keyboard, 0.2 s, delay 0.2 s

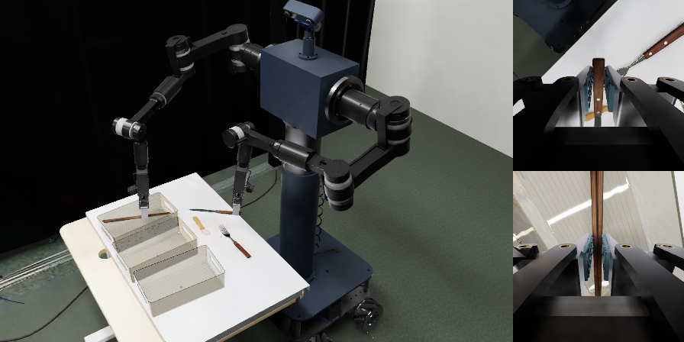R -419 1208 1488, -8 100 -2, -21 0 98, 11. L -75 1191 1488, -14 99 2, -11 0 -99, 14. Base. Camera 1280, 0 56 83, 100 0 0

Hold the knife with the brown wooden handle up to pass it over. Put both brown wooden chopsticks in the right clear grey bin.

R> d1 f11 x3 L> x14
